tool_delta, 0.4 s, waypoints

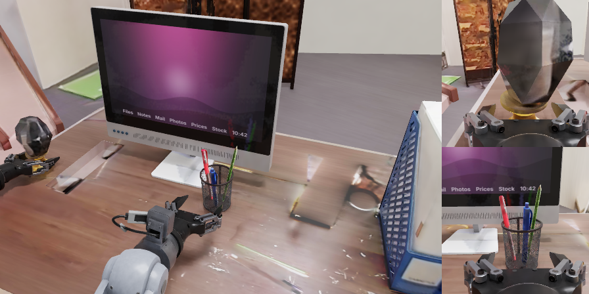R -39 564 616, 36 24 90, 93 0 -37, 89. L -537 614 878, 32 24 91, 94 0 -33, 89. Camera 637, 0 55 83, 100 0 0

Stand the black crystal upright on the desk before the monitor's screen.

R513501489500501500501 L499500500500500500501
